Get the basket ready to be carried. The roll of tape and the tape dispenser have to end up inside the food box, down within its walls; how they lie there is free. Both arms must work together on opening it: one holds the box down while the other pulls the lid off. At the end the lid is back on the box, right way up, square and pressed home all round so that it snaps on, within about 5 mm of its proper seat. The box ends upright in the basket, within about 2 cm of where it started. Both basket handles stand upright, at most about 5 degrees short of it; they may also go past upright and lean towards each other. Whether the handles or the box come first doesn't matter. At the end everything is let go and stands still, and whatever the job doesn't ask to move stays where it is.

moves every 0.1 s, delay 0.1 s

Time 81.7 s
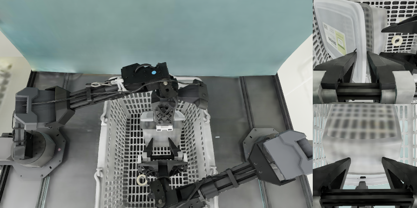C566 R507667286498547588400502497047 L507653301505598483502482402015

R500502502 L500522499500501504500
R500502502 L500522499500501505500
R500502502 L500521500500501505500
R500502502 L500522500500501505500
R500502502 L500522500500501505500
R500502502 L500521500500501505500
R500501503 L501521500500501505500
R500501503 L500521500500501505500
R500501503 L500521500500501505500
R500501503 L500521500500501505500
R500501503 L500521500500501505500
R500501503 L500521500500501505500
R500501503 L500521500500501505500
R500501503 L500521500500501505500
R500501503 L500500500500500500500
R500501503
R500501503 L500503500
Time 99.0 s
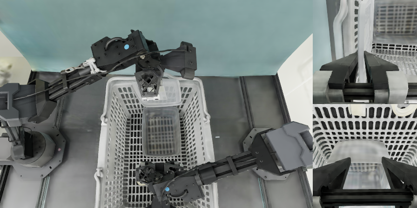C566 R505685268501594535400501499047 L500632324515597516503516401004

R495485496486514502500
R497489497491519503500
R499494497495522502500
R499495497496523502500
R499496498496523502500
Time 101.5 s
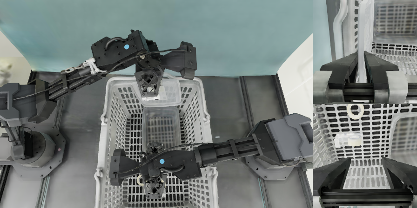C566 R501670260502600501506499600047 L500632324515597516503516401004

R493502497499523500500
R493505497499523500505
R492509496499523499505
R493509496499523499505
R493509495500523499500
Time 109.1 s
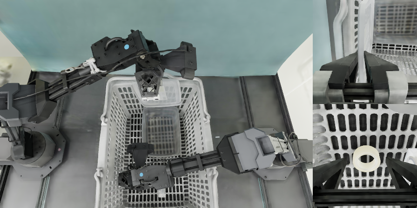C566 R489706255501600500600499502060 L500632324515597516503516401004

hold
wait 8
R500500500500500500494
R500500500500500500494
R500500500500500500488
R500500500500500500488
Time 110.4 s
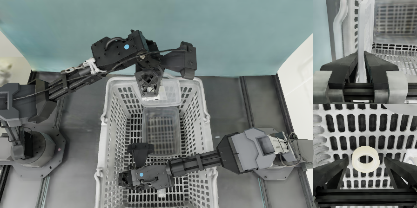C566 R489706255501600500600499502053 L500632324515597516503516401004

R500500500500500500488
R500500500500500500488
R500500500500500500488
R500500500500500500488
R500500500500500500494
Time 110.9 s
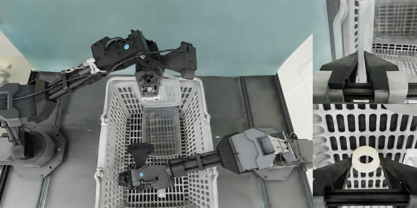C566 R489706255501600500600499502041 L500632324515597516503516401004

R500500500500500500494
R500500500500500500494
R500500500500500500504
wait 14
R500483500
R501467500
R499451500
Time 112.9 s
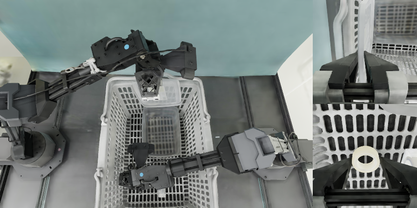C566 R491706256503600500600497502042 L500632324515597516503516401004

R496440499499500503500
R496439500499500504500
R498442502499500504500
R502452511499500504500
R506461519499499504500
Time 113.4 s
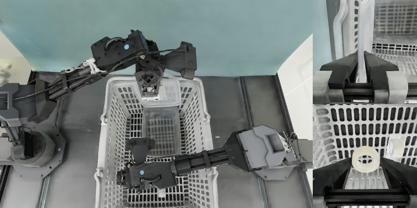C566 R492688256504600500600496502042 L500632324515597516503516401004

R511473531499499503500
R516485539
R513491530
R513493530
R516493531
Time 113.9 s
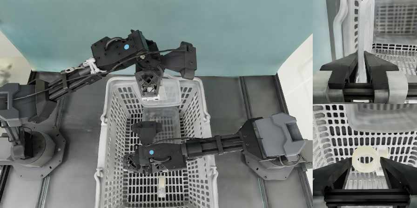C566 R497681268503600500600497503042 L500632324515597516503516401004

R513493526
R513493531
R515494533
R513494527
R511497526
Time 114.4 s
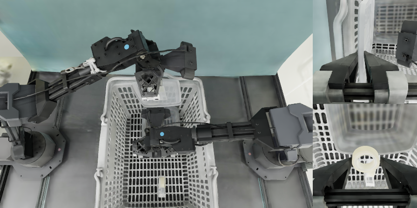C566 R504680280503600500600497503042 L500632324515597516503516401004

R512502524
R509508519
R506514514
R502518506
R500520502
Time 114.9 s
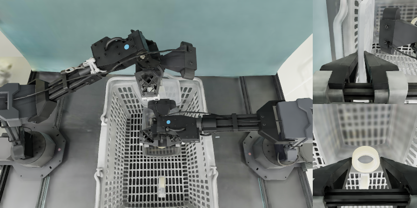C566 R508684287502600499600498502042 L500632324515597516503516401004

R499525501
R500530501
R500531500
R500528500
R500523500
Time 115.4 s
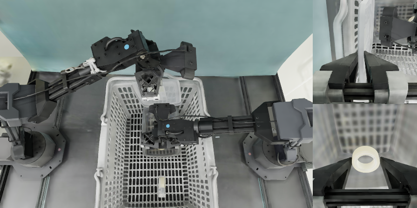C566 R508694288501600500600499502042 L500632324515597516503516401004

R500516500
R500513500
R500513500
R501514499
R501512499
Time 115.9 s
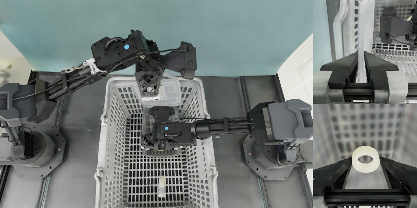C566 R508700288501600500600499502042 L500632324515597516503516401004

R501512499
R500512500
R501510500
R501508500
R501507500
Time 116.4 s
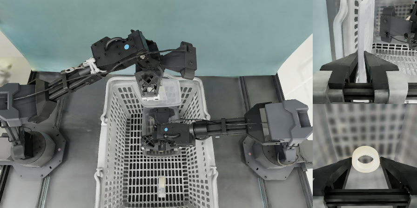C566 R508703288501600500600499502042 L500632324515597516503516401004

R501507500
R501506500
R501504500
R501504500
R500503500
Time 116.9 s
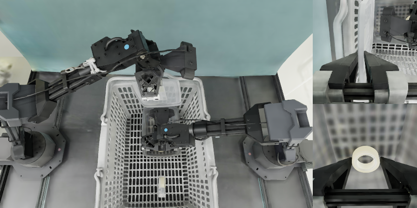C566 R508704288501600500600499502042 L500632324515597516503516401004

R501503500
R501502500
R500502500
R500502500
R500502500
R500502500
R500502500
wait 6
R500500500500499500514
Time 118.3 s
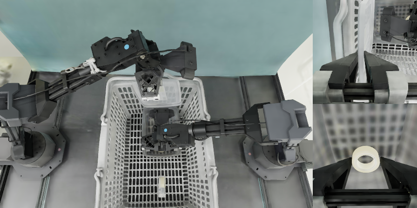C566 R508705287501600499600499502042 L500632324515597516503516401004

R500500501500499500510
R500499500500499500505
hold
hold
hold
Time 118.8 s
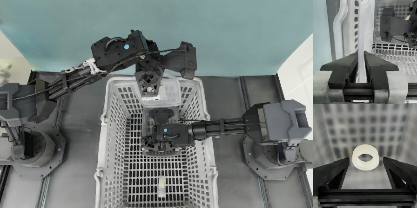C566 R508705287502600499600499504051 L500632324515597516503516401004

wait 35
R499483500
R500467500
R497452500
R495444500500500503500
R496445498500500503500
R496446496500500503500
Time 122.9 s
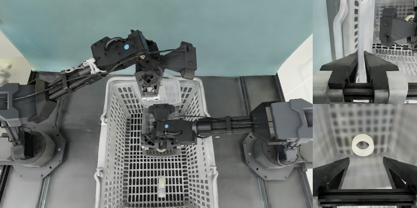C566 R509692287504600499600496504051 L500632324515597516503516401004

R497458484501501503500
R497468473501502503500
R498479461500501503500
R498485457500502503500
R497488468500501503500
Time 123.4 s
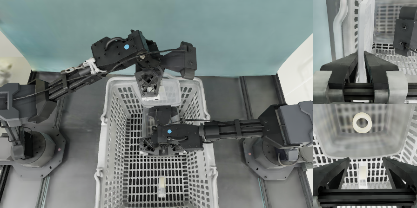C566 R509681278504600500600496501051 L500632324515597516503516401004

R497489468500501503504
R498489464500502503500
R498491470500502502500
R498494469
R498497473500502502500
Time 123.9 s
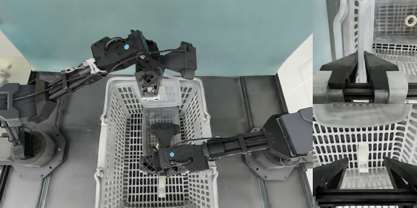C566 R509679264503600500600497499055 L500632324515597516503516401004

R498500478
R498504481
R497507485
R497509488
R498506492
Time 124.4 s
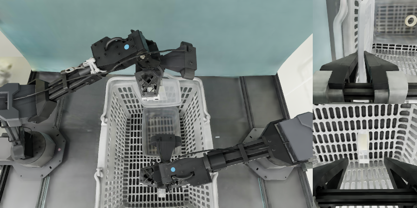C566 R509681256502600500600498498055 L500632324515597516503516401004

R499506494
R500507495
R501509495
R501508496
R502508496
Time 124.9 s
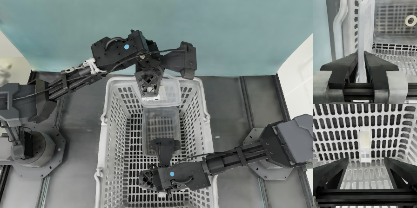C566 R508683254501600499600499498055 L500632324515597516503516401004

R502508496
R503507497
R502504498
R502503499
R502502499
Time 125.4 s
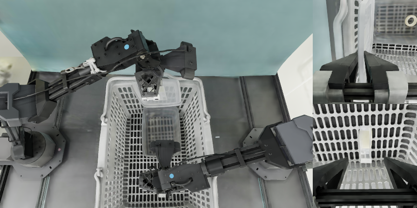C566 R508685253501600499600499498055 L500632324515597516503516401004

R502502499
R502502499
R501502499
R501502499
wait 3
R500511500500499500500
R500522500500498500500
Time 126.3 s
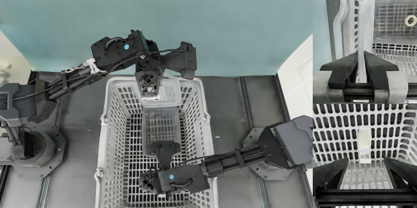C566 R509686253501600500600499498055 L500632324515597516503516401004

R500519500
R500518500500497500500
R500518500500497500500
R500519500
R500512500
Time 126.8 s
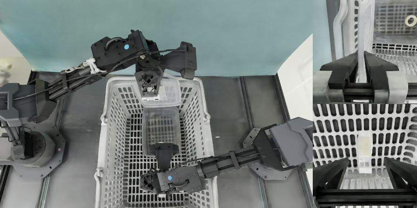C566 R509694253501600500600499499055 L500632324515597516503516401004

R500510500
R499509500500498500500
R500510500
R500508501
R500507501
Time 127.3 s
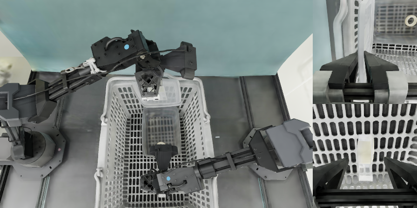C566 R509699253501600500600499500055 L500632324515597516503516401004

R500507501
R500505501
R500505501
R500504501
R500503501
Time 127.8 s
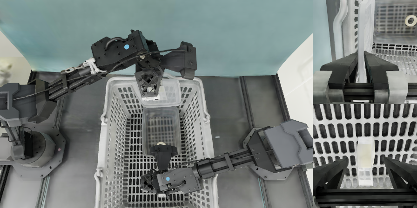C566 R509702253501600500600499500055 L500632324515597516503516401004

hold
hold
hold
hold
hold
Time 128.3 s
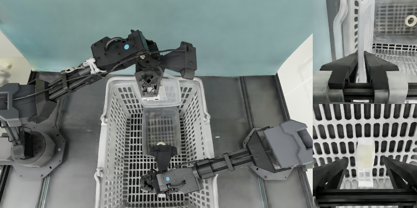C566 R509702253501600500600499501055 L500632324515597516503516401004

hold
R500500501500500500494
R500500501500500500494
R500500500500500500488
R500500500500500500488
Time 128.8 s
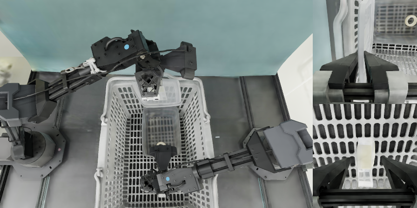C566 R509702253501600500600499501047 L500632324515597516503516401004

R501500500500500500488
R500500500500500500488
R500500500500500500488
R500499500500500500488
R500499500500500500488
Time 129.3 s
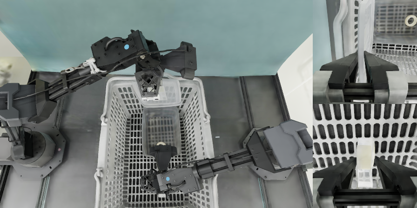C566 R509702253501600500600499501025 L500632324515597516503516401004

R500499500500500500488
R500499500500500500494
R500500500500500500489
R499500500500500500494
R500500500500500500494
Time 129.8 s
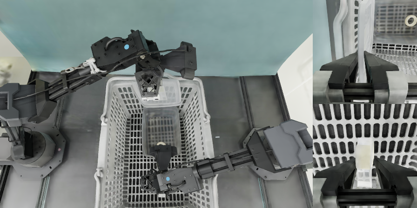C566 R509702253501600500600499501021 L500632324515597516503516401004

R499500500500500500494
R499500500500500500504
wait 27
R500484500500494500500
R500468499500488500500
R500454499500484501500
R499444499499484502500
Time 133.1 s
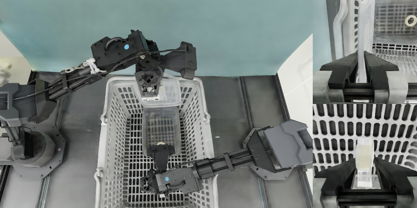C566 R509698253504600501599496511021 L500632324515597516503516401004

R498445501499484503500
R498448503499484502500
R499457509499483502500
R499464515499482502500
R498474523499482503500
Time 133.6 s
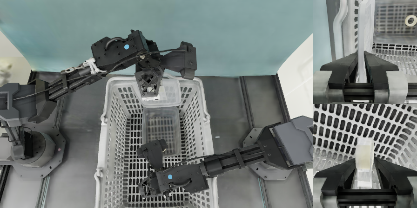C566 R509682253504600501592496539021 L500632324515597516503516401004

R497479527499481503500
R498484530499481503500
R498488532499481502500
R499490532499481502500
R501492532499481501500
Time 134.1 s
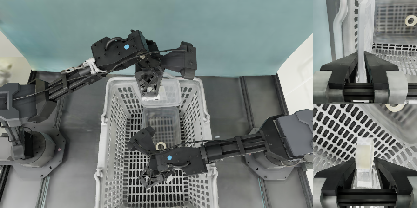C566 R507678265503600500574498567021 L500632324515597516503516401004

R502492531500480501500
R502493532500480501500
R502493532500481501500
R502493533499481501500
R503493532499481501500
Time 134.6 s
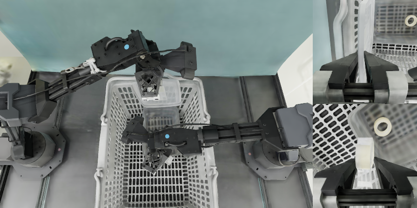C566 R506678278503600500547499588021 L500632324515597516503516401004

R502493532500481501500
R502493531500481501500
R501494530500480501500
R500495530499480502500
R498497529499481502500
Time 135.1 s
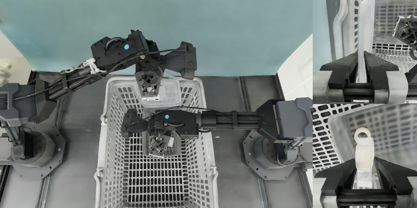C566 R506678291503600500515500599021 L500632324515597516503516401004

R498503524499486501500
R498509518500491501500
R498517510500496501500
R500525505
R503531502
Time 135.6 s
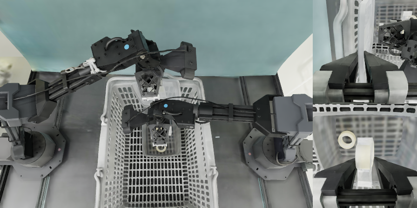C566 R505682299501600500496500600021 L500632324515597516503516401004

R504531502
R503521502
R504519502
R504518502
R504519502
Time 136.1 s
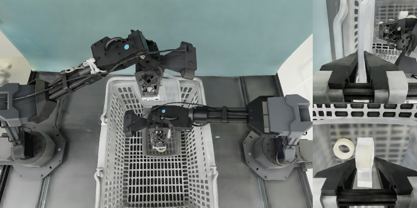C566 R505692299501600500496500600021 L500632324515597516503516401004

R504513502
R504511502
R504510502
R504510502
R504507502
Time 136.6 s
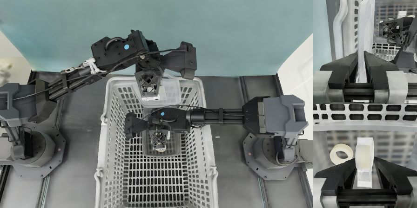C566 R505698299501600500496500600021 L500632324515597516503516401004

R504507502
R505508502
R504507502
R504506502
R505504502
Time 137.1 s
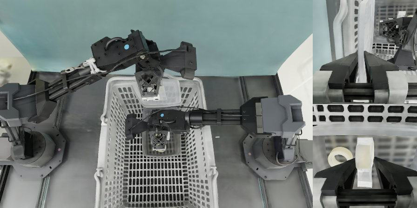C566 R505701299501600500496500600021 L500632324515597516503516401004

R505502502
R504500502
R504500501
R504500502
R504500502
R504500502
R504500501
R503500501
R503500501
R503499501
R503499501
R503499501
R502500501
R502500501
R502499501
R502499501
R502499501
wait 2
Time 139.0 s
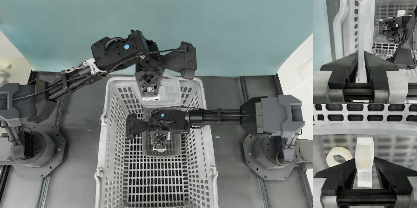C566 R506701299501600500497500600021 L500632324515597516503516401004

hold
hold
R500499501500500500522
R500500501500500500522
R499499500500499501514
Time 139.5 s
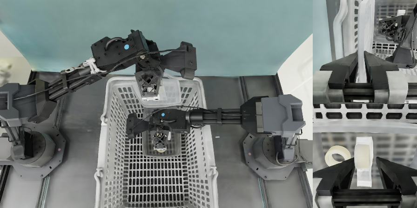C566 R506701299502600500497500600035 L500632324515597516503516401004

R497498498
R497499497
R497498497
R496498497
R497498497
R497498497
R497498497
R496497497
R496497497
R496497497
R496497497
R496497497
R496497497
R496497497
R497497497
R497497498
R497497499
R497497499
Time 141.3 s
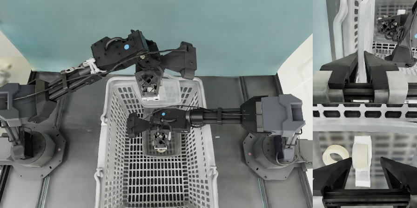C566 R507702300502600500497500600043 L500632324515597516503516401004

R497497499
R497497499
R497497499
R497497499
R498498499
R498498499
R498498499
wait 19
R500491498
R501483497
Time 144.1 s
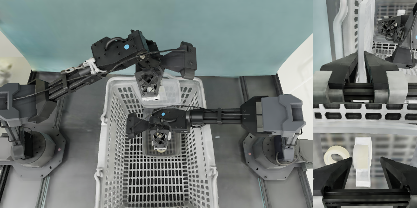C566 R506701300501600500496500600043 L500632324515597516503516401004

R499471495
R499466495
R499463493
R500463491
R501472483
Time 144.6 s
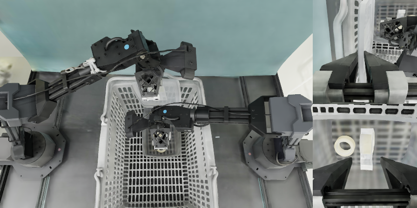C566 R506689298502600500495500600043 L500632324515597516503516401004

R501480475
R502491468500502500500
R503496463
R504499463
R505502465
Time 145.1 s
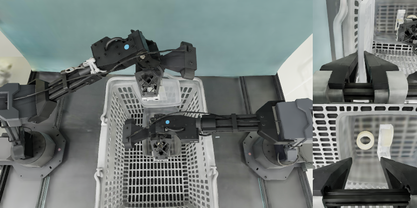C566 R506682285500600500497500600043 L500632324515597516503516401004

R506504477
R506508485
R505511490500502499500
R504515495
R504518497
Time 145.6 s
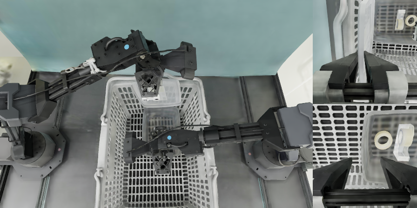C566 R507683276500600500497500600043 L500632324515597516503516401004

R505515499
R505516500500501497500
R505517500500501497500
R505519500500502497500
R505517500500501496500
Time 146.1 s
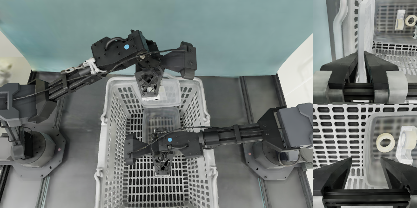C566 R507686276498600500497500600043 L500632324515597516503516401004

R505518500500501496500
R505519501500501497500
R505517501500501497500
R505516500500501497500
R506516500500501496500
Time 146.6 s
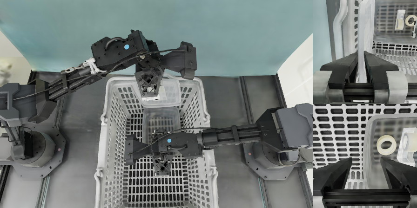C566 R507688276498600500497500600043 L500632324515597516503516401004

R506515501500501496500
R506513501500501496500
R506512500500501497500
R506512500500501497500
R505511501500501497500
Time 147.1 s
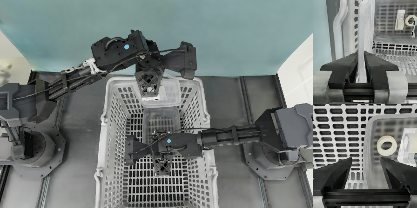C566 R507689276498600500497500600043 L500632324515597516503516401004

R505511501500501496500
R505510500500501497500
R505510500500501497500
R504510501500501497500
R505510501500501497500
R505510500500501497500
R505510501500501497500
R505510501500501497500
R505510500500501497500
R505510500500501497500
R505510501500501497500
R505510501500501497500
R505510500500501497500
R505510500500501497500
R505510501500501497500
R505512501500501497492
R505513501500501497492
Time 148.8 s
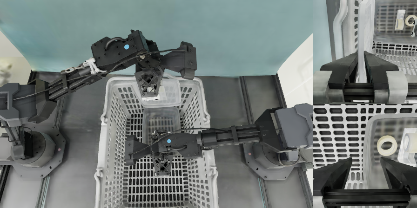C566 R507690276498600500497500600041 L500632324515597516503516401004

R505513500500501497484
R505513500500501496485
R505512501500501496491
R505512501500501496500
R505510500500501497500
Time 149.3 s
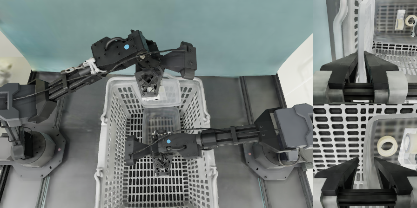C566 R507690276499600500497500600021 L500632324515597516503516401004

R504510500500501497500
R504510501500501497500
R504510501500501497492
R504510500500501497492
R504510500500501497495
R504510501500501497500
R504510501500501497500
